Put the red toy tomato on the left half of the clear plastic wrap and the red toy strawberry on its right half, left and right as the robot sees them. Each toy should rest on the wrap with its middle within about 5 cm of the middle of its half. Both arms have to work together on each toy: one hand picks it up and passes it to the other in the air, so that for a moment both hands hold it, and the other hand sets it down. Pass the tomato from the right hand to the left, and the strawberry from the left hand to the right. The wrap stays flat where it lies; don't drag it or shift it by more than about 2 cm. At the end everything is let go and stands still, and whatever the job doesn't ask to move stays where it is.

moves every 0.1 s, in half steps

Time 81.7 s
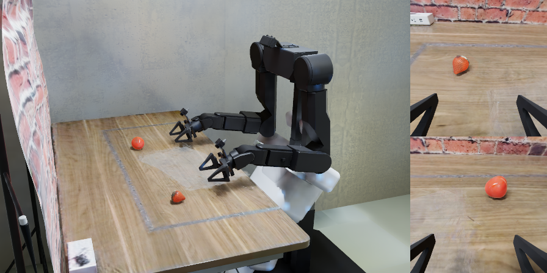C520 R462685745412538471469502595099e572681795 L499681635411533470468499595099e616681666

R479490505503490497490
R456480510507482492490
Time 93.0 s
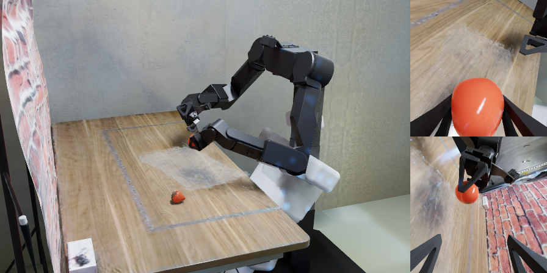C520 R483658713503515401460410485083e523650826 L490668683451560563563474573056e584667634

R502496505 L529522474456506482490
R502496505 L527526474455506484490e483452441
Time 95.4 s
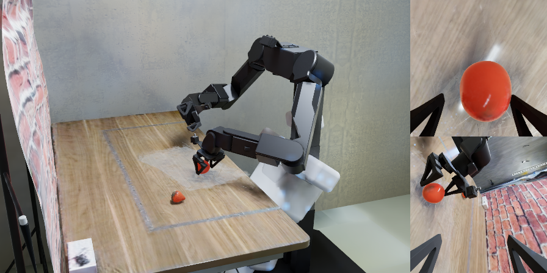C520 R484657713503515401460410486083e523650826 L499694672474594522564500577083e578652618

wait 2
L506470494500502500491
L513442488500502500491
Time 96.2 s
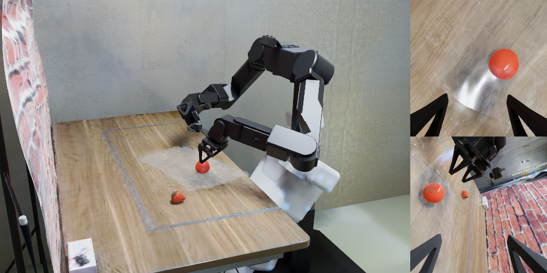C520 R484657713503515401460410486083e523650826 L500674656458588521549502587074e588642607

L476472374509462529500
L480504374511464523500
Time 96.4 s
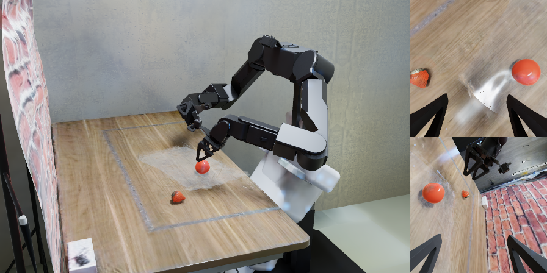C520 R484657713503515401460410486083e523650826 L496670645445581519538505592074e594640604

L476534368511462517500
L469546357510462512500
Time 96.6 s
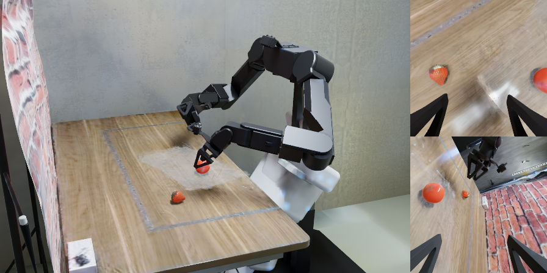C520 R484657713503515401460410486083e523650826 L493671633436576515527504596074e598640603

L469552376509468510500
L471556392508470507500
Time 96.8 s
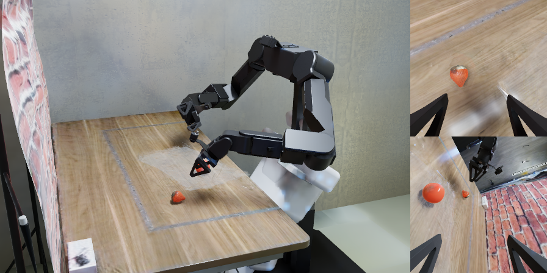C520 R484657713503515401460410486083e523650826 L489674622431572510517502599074e599640603

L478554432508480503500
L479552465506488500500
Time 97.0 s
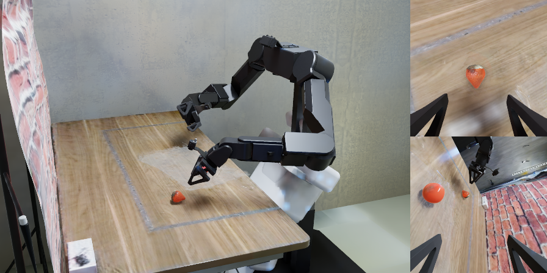C520 R484657713503515401460410486083e523650826 L487678615429570507511502599074e599640604

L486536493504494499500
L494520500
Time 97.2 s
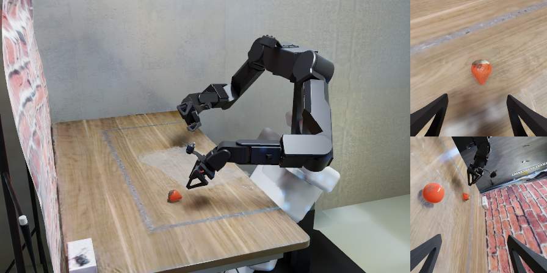C520 R484657713503515401460410486083e523650826 L486680615429570506510501600074e598642604

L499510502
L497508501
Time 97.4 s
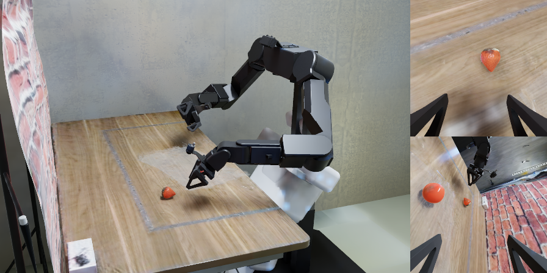C520 R484657713503515401460410486083e523650826 L486680614429570506510501600074e598642604

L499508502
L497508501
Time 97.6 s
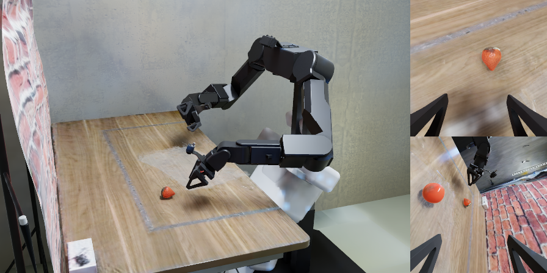C520 R484657713503515401460410486083e523650826 L486680614429570506509501600074e597642605

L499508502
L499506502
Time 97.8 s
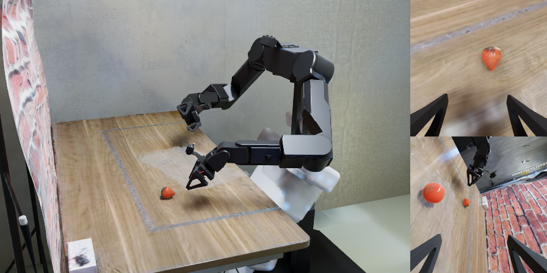C520 R484657713503515401460410486083e523650826 L485681615429571506509500600074e597642605

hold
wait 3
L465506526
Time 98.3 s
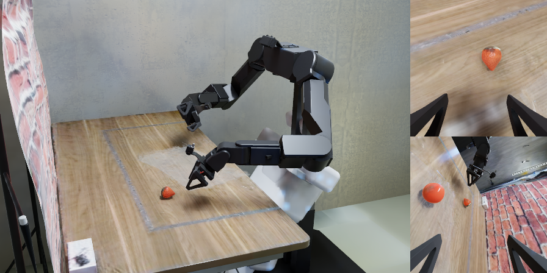C520 R484657713503515401460410486083e523650826 L485682614430571506508501600074e596643605

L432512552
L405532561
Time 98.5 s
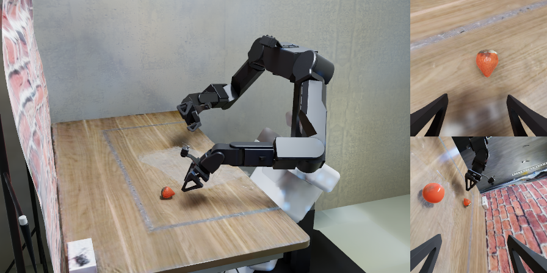C520 R484657713503515401460410486083e523650826 L478685621430571506509500600074e590646609

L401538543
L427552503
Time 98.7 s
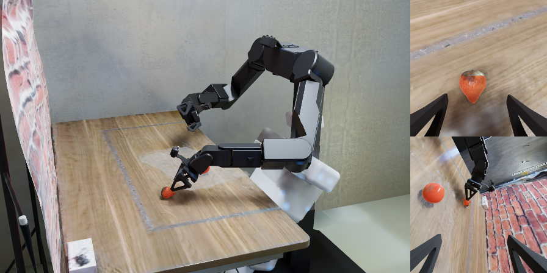C520 R484657713503515401460410486083e523650826 L469689625429570508510499600074e581648613

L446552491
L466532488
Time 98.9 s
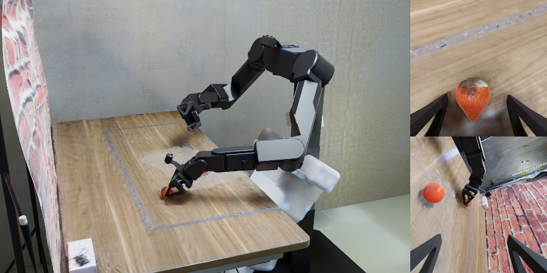C520 R484657713503515401460410486083e523650826 L465695625430571507509499600074e576648615

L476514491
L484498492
